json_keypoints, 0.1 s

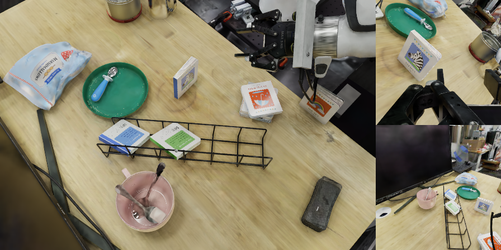R 330 97 172, 47 -79 -38, -61 -61 50, 55. Camera 774 402 757, -30 -34 -89, -75 66 0
{"arm": {"points": [273.1, 191.9, 217.9, 352.9, 119.7, 153.0, 306.9, 73.9, 190.8]}}

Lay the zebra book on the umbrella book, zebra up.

{"arm": {"points": [291.4, 186.4, 225.9, 364.6, 108.7, 159.7, 311.1, 67.4, 190.8]}}
